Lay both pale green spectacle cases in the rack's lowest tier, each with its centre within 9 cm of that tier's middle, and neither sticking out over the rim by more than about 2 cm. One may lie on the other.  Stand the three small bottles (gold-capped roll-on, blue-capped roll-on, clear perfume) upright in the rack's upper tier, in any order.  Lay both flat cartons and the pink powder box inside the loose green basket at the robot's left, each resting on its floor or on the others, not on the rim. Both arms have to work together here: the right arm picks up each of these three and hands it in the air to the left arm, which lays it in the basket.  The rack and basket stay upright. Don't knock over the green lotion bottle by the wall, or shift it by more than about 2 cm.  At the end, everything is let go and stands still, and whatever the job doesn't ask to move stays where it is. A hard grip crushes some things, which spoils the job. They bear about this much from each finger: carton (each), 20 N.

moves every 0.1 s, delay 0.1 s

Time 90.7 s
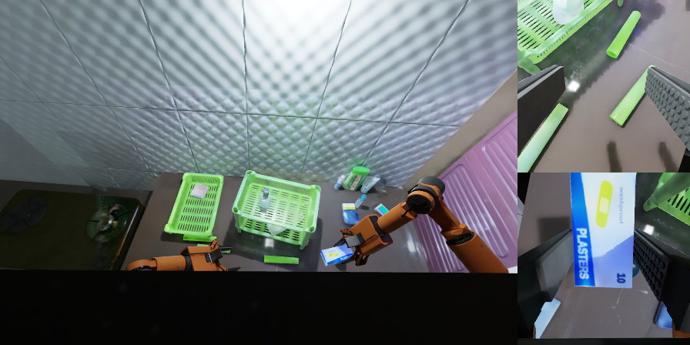C554 R571692307475597492475501597048e646635262 L487702305560575527541500409066e376645235 E500554

R468503493500496501500 L506498490
R468504494500496501500 L505498493500502499500
R467505495500497500500 L505499493
R468507497 L504499493500502500500e510503488
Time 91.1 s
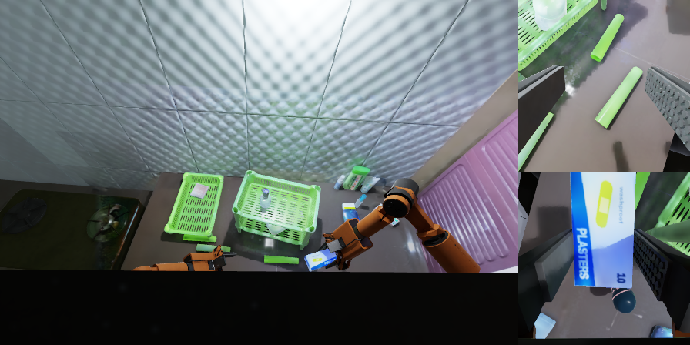C554 R558693304475596491469501595048e637639266 L490701300561575525538500407066e377645233 E500554

R468508498500498500500 L504499492e511503486
R468510499 L505499492500501499500
R468511500500498500500 L505499492500502499500
R469512501 L502499496
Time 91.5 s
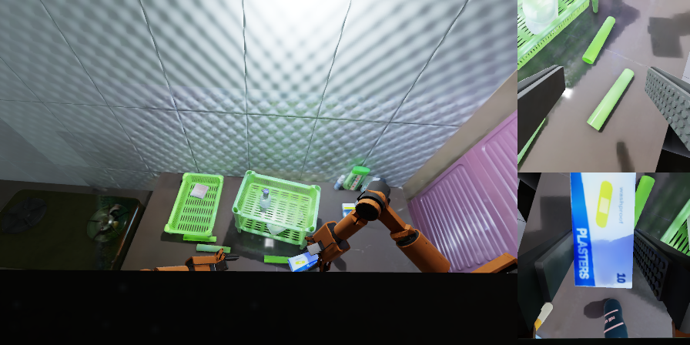C554 R544697303476596490467501594048e626642270 L492700297563574523535500406066e379646229 E500554

R469512502
R469512502
R470513503500499501500
R469513503
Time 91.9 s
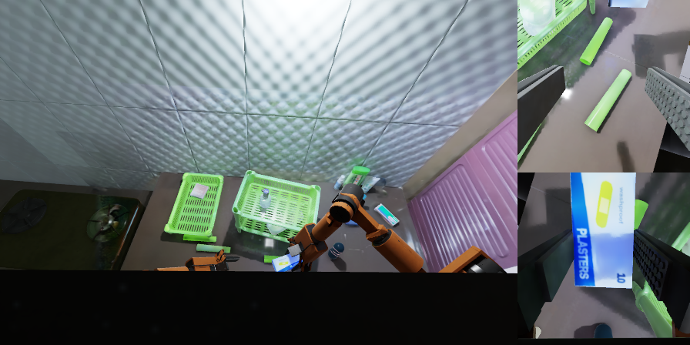C554 R531703304476596490466501594048e615644272 L492700296563574523534500406066e379646229 E500554

R469513502501499500500
R483507501
R484505499
R481507499
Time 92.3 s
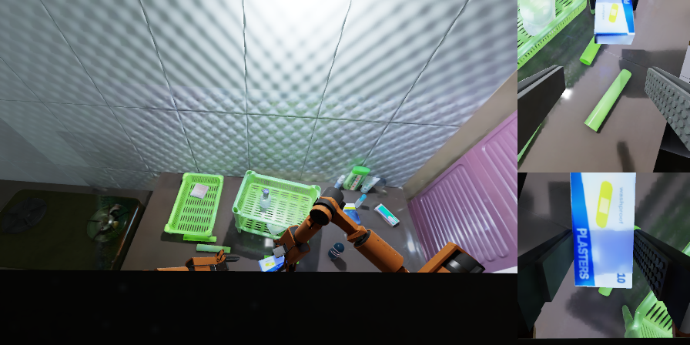C554 R521707305476596490465500594048e606645274 L492700296563574523534500406066e379646229 E500554

R481506499
R489503500
R491500498
R490500497
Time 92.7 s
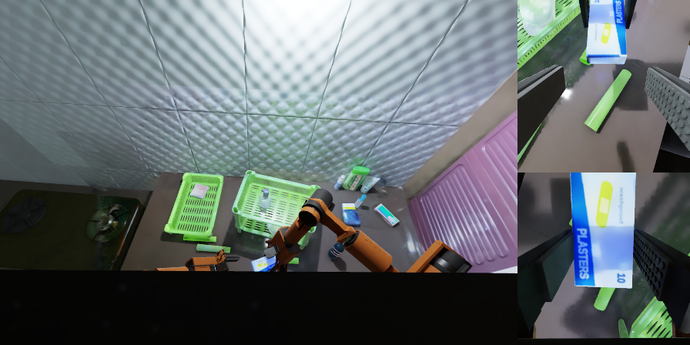C554 R515709304475596490465500594048e601645274 L492700296563574523534500406066e379646229 E500554

R490501497
R492501498
R494500498
R495500498
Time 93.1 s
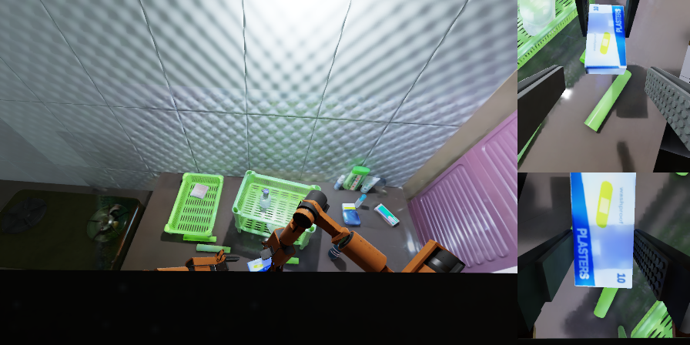C554 R511709303475596490465500594048e598645274 L492700296563574523534500406066e379646229 E500554

R495500498
R495500499
R495500499
R496500499
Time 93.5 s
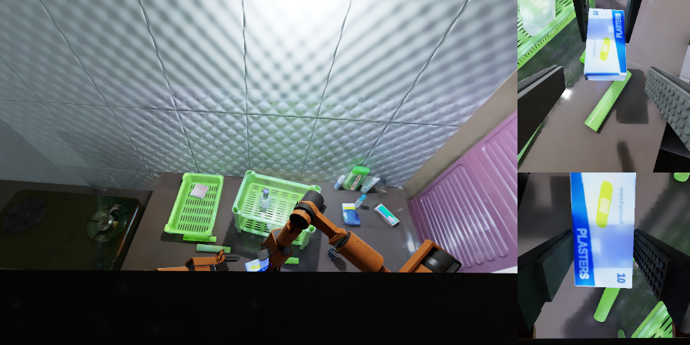C554 R509709303475596490465500594048e597645274 L492700296563574523534500406066e379646229 E500554

hold
hold
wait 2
L507507503501500501500
L513512505502500502500
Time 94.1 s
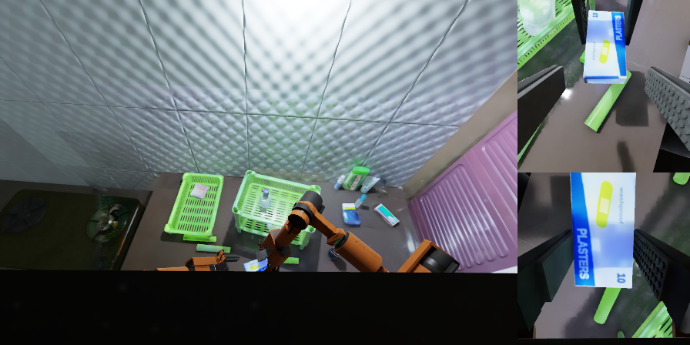C554 R508709302475596490465500594048e596645274 L493701296563574523534500406066e380646229 E500554

L510507503
L507506503501500500495e515504493
L507508503500500500495e516504491
L507507503499499500495
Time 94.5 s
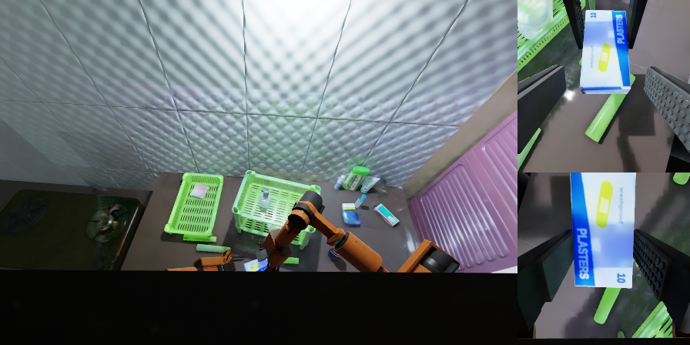C554 R508709302475596490465500594048e596645274 L497704298562575524534503406063e386648228 E500554

L504505502500500500495
L503504501500500500495
L503505501e509502494
L504504502e510502494
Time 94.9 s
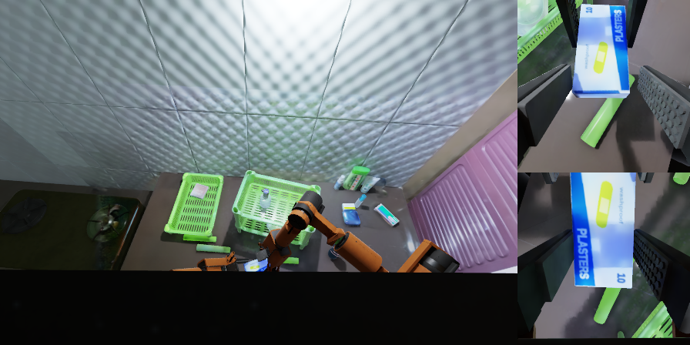C554 R508709302475596490465500594048e596645274 L499707298562575524534502406056e389649227 E500554

L504503501
L503504501
L502504501
L502502501
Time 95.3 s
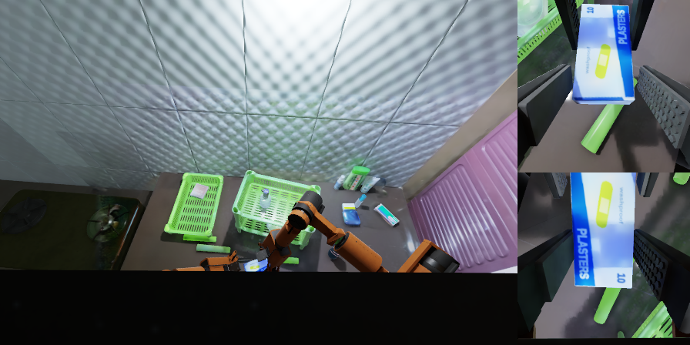C554 R508709302475596490465500594048e596645274 L500708298561575524534502406056e392649226 E500554

L501501500500500500495e506501495
L500501500501500500495e505501495
L500501500500500500495
L500500500500500500495
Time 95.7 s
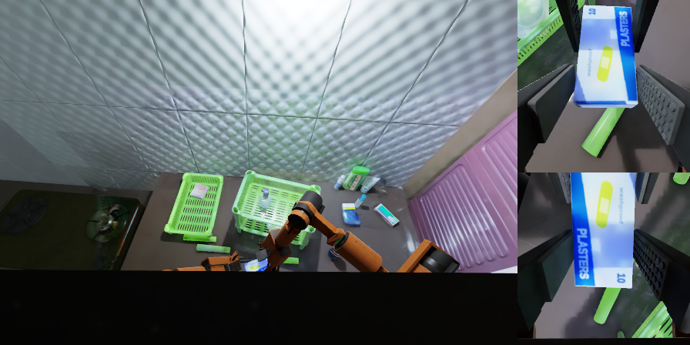C554 R508709302475596490465500594048e596645274 L501708299562575525535502406051e393650225 E500554

L500500500500500500495
L500500500500500500495
hold
hold
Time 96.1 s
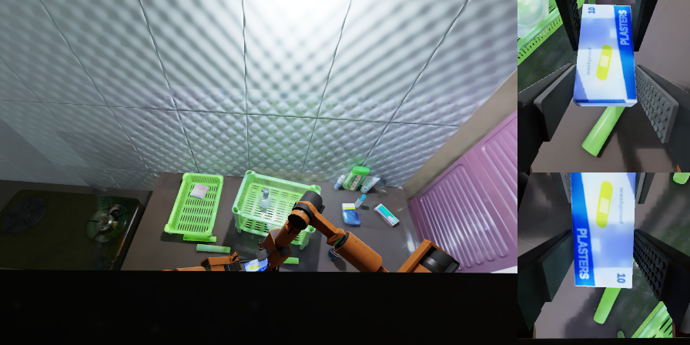C554 R508709303475596490465500594048e596645274 L500709299562575525534502406047e393649225 E500554

hold
L500501500500500500508
hold
hold
hold
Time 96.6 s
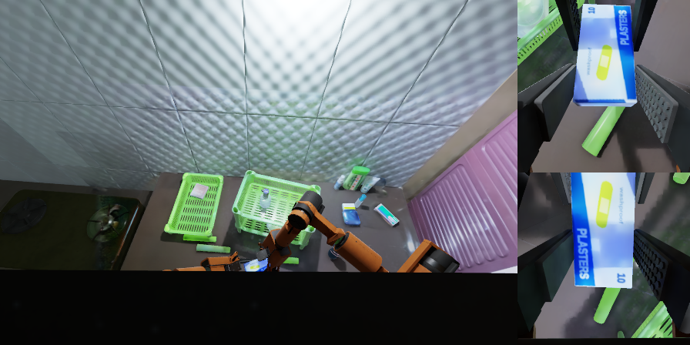C554 R508709303476596490465500594048e596645274 L500709299562575525534502406047e393649225 E500554

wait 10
R500501500500499500515
R500501500500499500515
R500500500500500500512
hold
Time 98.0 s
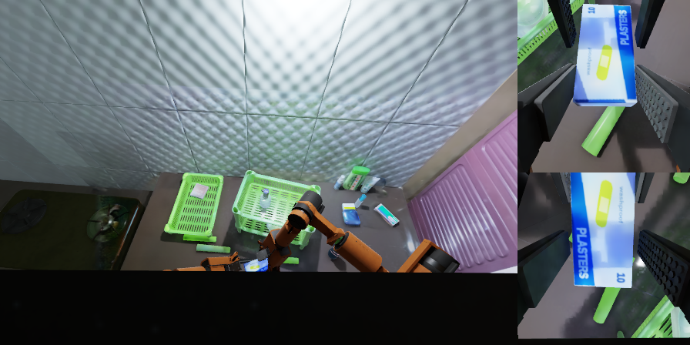C554 R509709303476597490465500594060e596645275 L500709299562575525534502406047e393649225 E500554

hold
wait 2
R507487501
R513473502
R508482502
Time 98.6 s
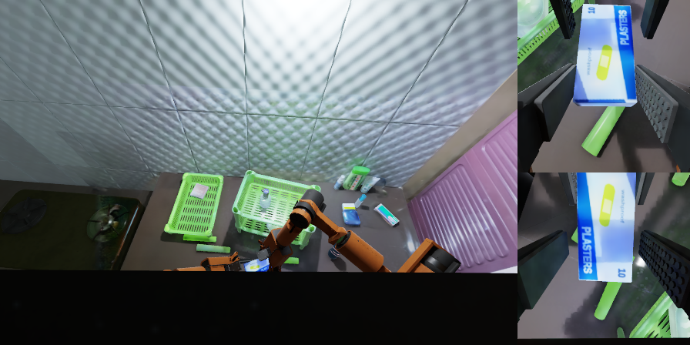C554 R510705302476596490464500593061e597645275 L500709299562575525534502406047e392649225 E500554

R517492500 L487500496
R529493498500501500500 L475500491
R534494498499502500500 L470501498500502501500
R534495498 L470501507499503501500
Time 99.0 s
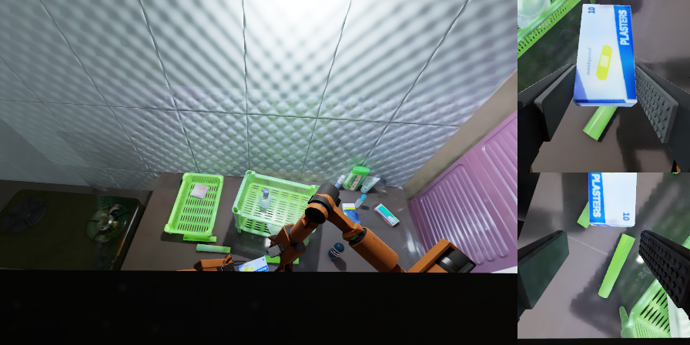C554 R519700303475596491465500594061e604644275 L494709297562575524534502406047e386648225 E500554

R535495499500502499500 L472501517499504501500
R534494498 L476501522500505501500
R534495498500502500500 L476501524500505502500
R534495499 L476501523500504502500
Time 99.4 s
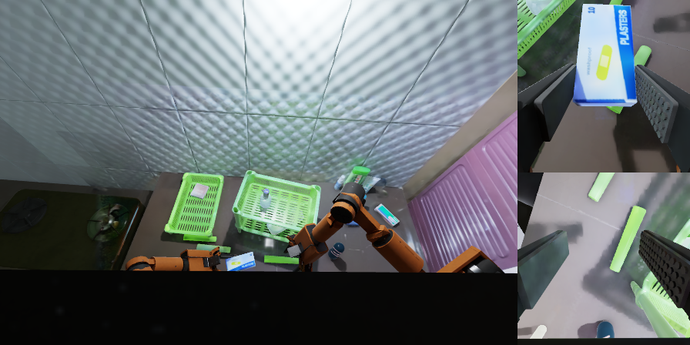C554 R533697302475596491467500594061e616644272 L483709304562576519528502404047e373644236 E500554

R535496499500502500500 L476501524500504501500
R534496500500503500500 L476501524499505501500
R535497501500503500500 L476500525499505502500
R535498502500503500500 L477500525500504501500
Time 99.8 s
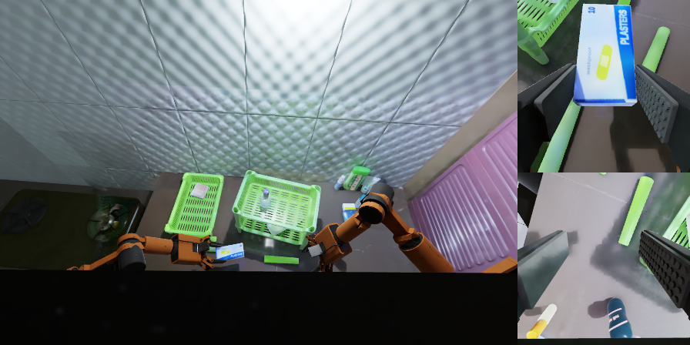C554 R548695302475596492471500596061e629642267 L472710313561578514520501402047e363638251 E500554

R535499503500504499495 L477500524500504501500
R535499504500505499495 L476501523499504502500
R534500505500506500495 L477500525500505502500
R534501506500506500500 L477500524500505501500
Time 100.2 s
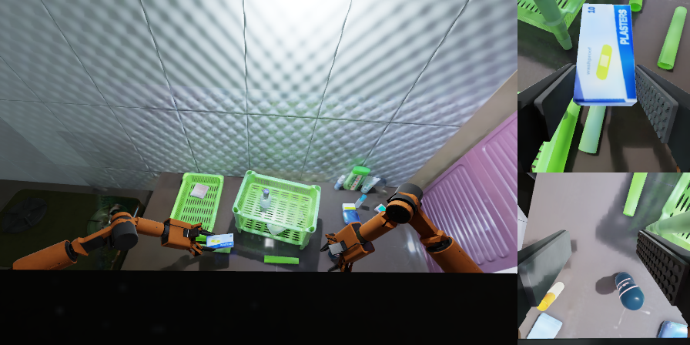C554 R563694304475597493477501597056e640638261 L462710324560579509514501401047e357630264 E500554

R534501507500506500500 L477500524499504501500
R533502509500507500500 L477500524499504501500
R533503510500508500500 L477499525500504501500
R533503509500508500500 L477500524499504502500
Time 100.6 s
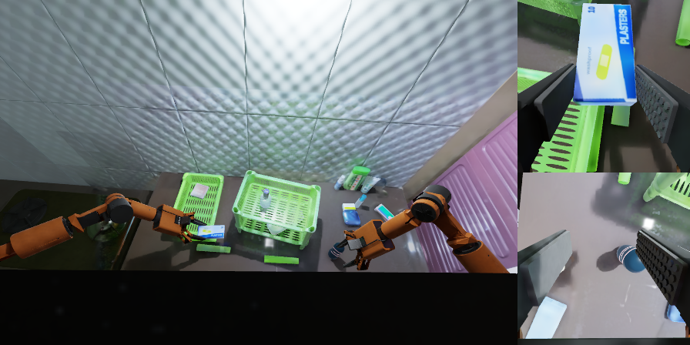C554 R577695307474596496487500599056e650634255 L452711334560580504506501400047e354623274 E500554

R532504510500508500500e512493486 L477500524499504502500
R532505511500508500500e510494487 L477500524500504501500
R532505511499508500500 L478499524500504501500
R532505512499509500500 L478499524499504501500
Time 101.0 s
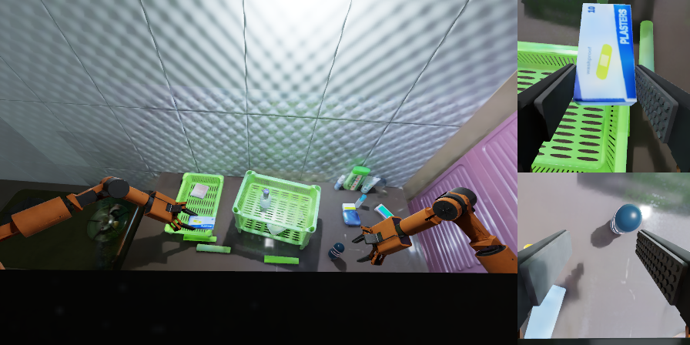C554 R591697312474596499499501600056e656631249 L441711344557582500499501400047e354619282 E500554

R532505513500509499500 L485500516
R531506513500509499500 L493499509500501500500
R530507514500510500500 L495500506
R530507514500510500500 L495500506500501501500
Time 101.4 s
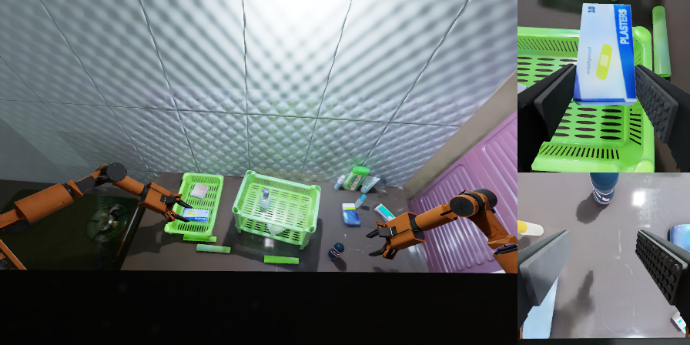C554 R605699318474597502513501599056e660628246 L435711350557582498496500400047e356617287 E500554

R529507515500510500500 L495500506
R529508516500510500500 L495500506500501500500
R528509517500511500500 L494500506
R528509517500511500500 L494500506500501500500
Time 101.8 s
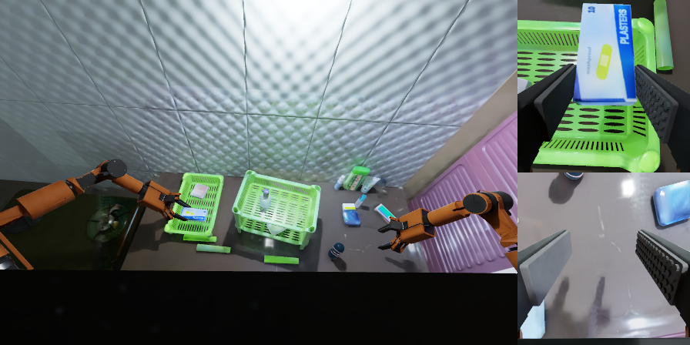C554 R617702325475597506528501596056e662626245 L433711352556583497494500400047e357616289 E500554

R527510518500511500500 L497500503
R526511519500512500500
R525511520500513500500
R524511520500513500500
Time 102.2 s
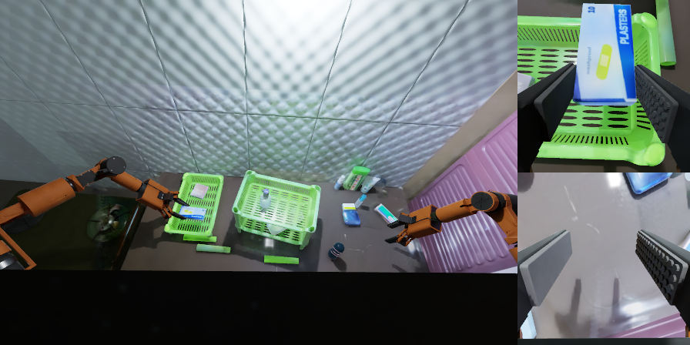C554 R629707332476597510545502589056e662626247 L431712353556583496493500400047e358616290 E500554

R523512521500512500500
R523512522500512500500
R522512522500513500500
R522513522500513500500
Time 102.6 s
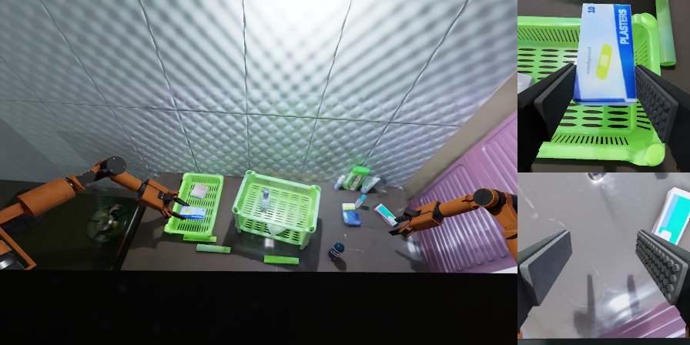C554 R640713341479597514562502579056e660627251 L431712353556583496493500400047e358616290 E500554

R522513522500513500500
R523513522500513500500
R512506513501507500500
R510505511501506500500
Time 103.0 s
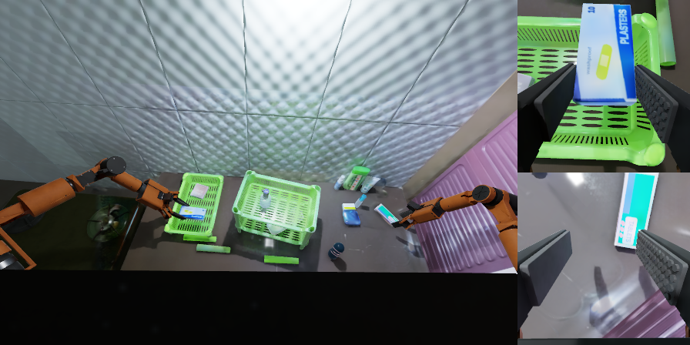C554 R649718350482597518575501566056e657628258 L431711353556583496493500400047e358616290 E500554

R514509513500508500500
R513509512499508500500
R506503508500504500500
R502506505
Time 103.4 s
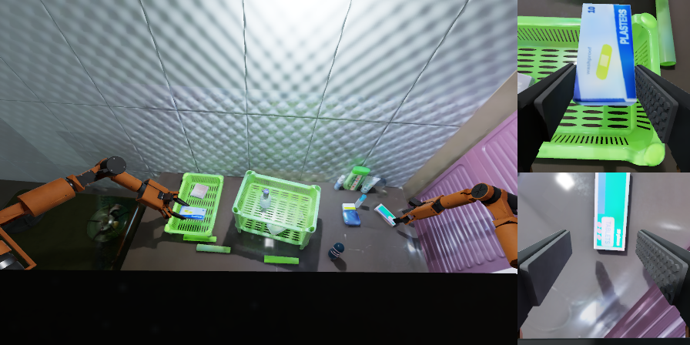C554 R654720355484597520581501558056e655628262 L431711353556583496493500400047e358616290 E500554

R501510504500501500500
R500509504
R500507503500501500500
R500506502
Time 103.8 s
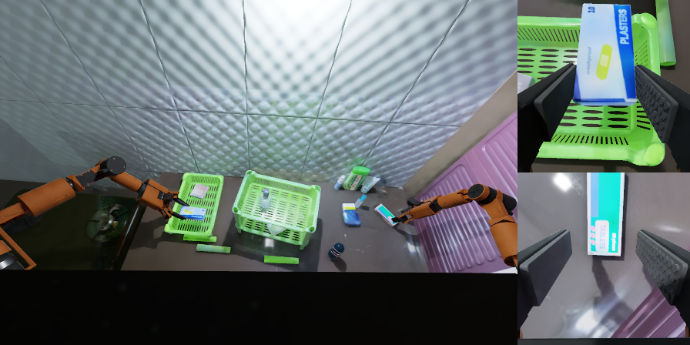C554 R655724356484597520582501557056e653629264 L431711353556583496493500400047e358616290 E500554

R500506502
R500505502
R500504502500501500500
R500504502
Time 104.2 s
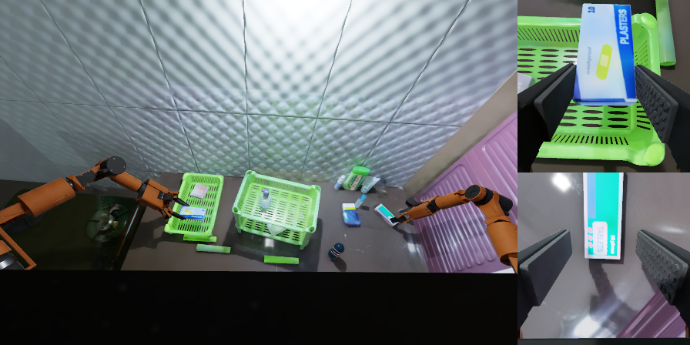C554 R655726357485597520583501556056e652629265 L431711353556583496493500400047e358616290 E500554

R500504501
R500502501
hold
hold
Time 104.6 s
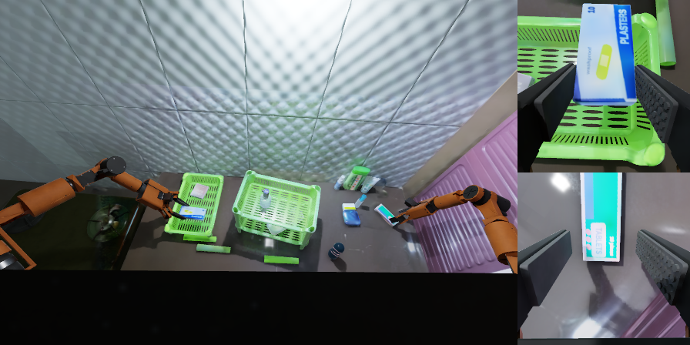C554 R655727358485597520583501555056e652629266 L431711353556583496493500400047e358616290 E500554

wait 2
R499503500 L501512500
R498505501501501500500 L501525501500501501500
R498510503501501500495 L501529501
R498515504500500500495 L502529500
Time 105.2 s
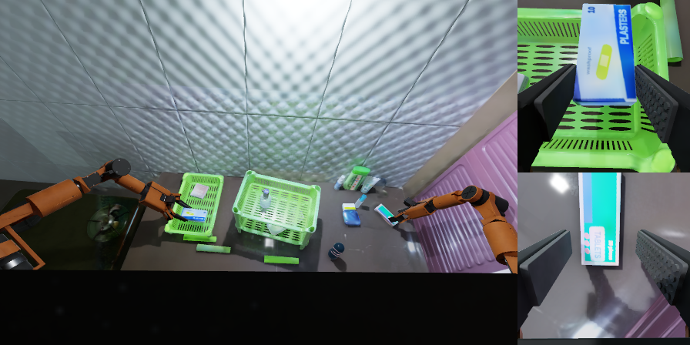C554 R654729359485596522584501555055e651630267 L432718354555583495492500400047e362618291 E500554

R497515504 L502524500
R497513504 L502519500
R499507502500500500495 L501516500
R500501500500500500495 L501514500
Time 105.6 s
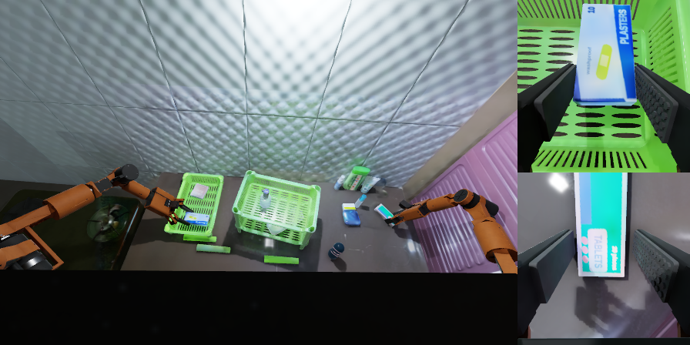C554 R653735359485597521584501555050e648631269 L432727354555583495492500400047e368622292 E500554

R500500500500500500495 L501507500500500500514
R500500500500500500495 L501501500500500500509
R500500500500500500495 L500500500500500500506
R500500500500500500495
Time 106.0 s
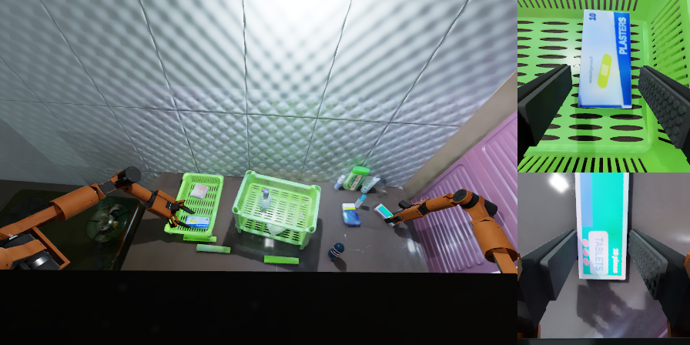C554 R653735360485597521583501555043e648631270 L432731353555583495492499400056e370623293 E500554

R500500500500500500495
R500501500500500500495
hold
hold
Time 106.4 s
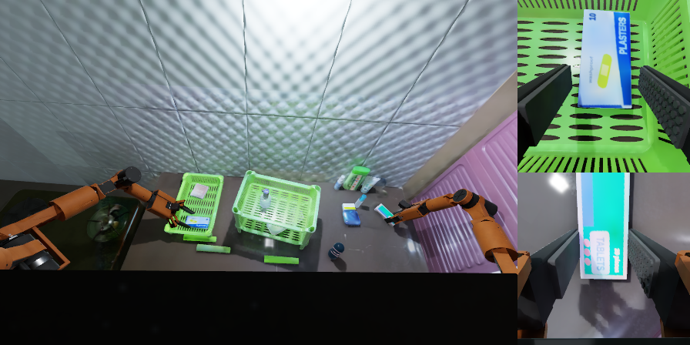C554 R653735360485597521583501555039e648631270 L432731353555583495492499400056e370623293 E500554

hold
L498486500
L496471500
L496478500
R500500500500500500495 L501479496
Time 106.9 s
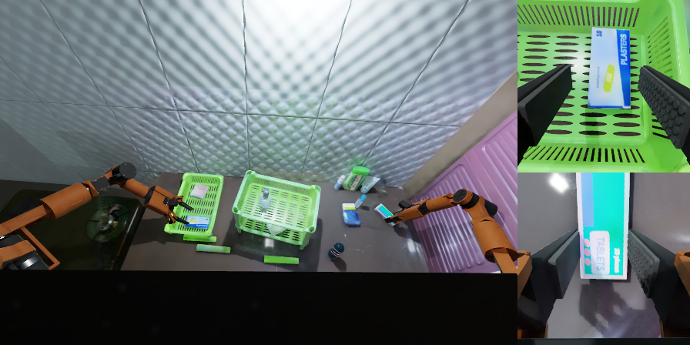C554 R653735360485597521583501555039e648631270 L432723355556583496493500400056e365621291 E500554

R500500500500500500508 L507472491500499499500
L505478492
R498484499 L509482489501498499500
R496467498 L516481484500496499500
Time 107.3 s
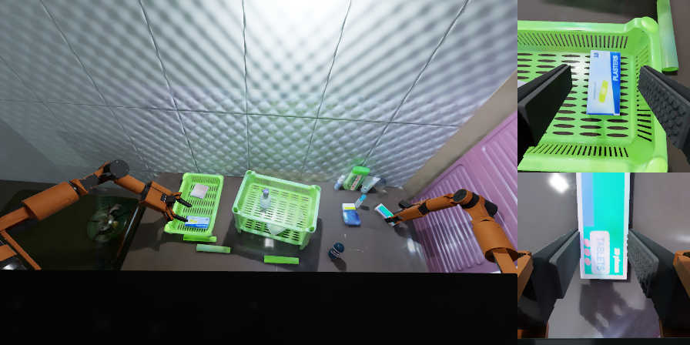C554 R653733360485597521583501555038e648631269 L435712352557582497494501400056e359618288 E500554

R488473491500496500500 L518482481500497499500e484495488
R479483485500492500500 L519481482500497499500e485494490
R475488482499492500500 L519483481500497499500
R475489482500492500500 L520484481501497499500
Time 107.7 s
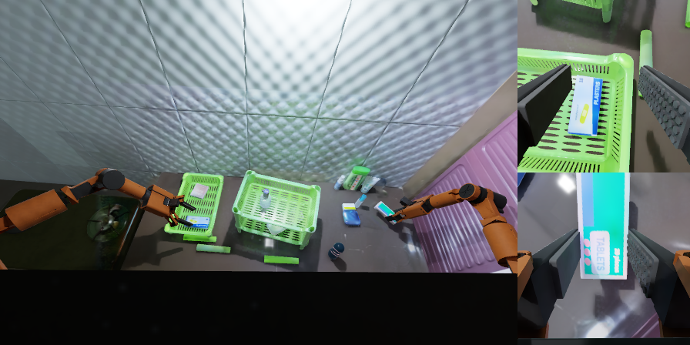C554 R646723356483596520579501561038e652630262 L443704344558581500500500400056e353617283 E500554

R475490482500492500500 L521487479500496499500
R474490481499492500500 L521490479500496499500
R474490482500492500500 L523492478501496498500
R474490482500492500500 L524495477501496498500
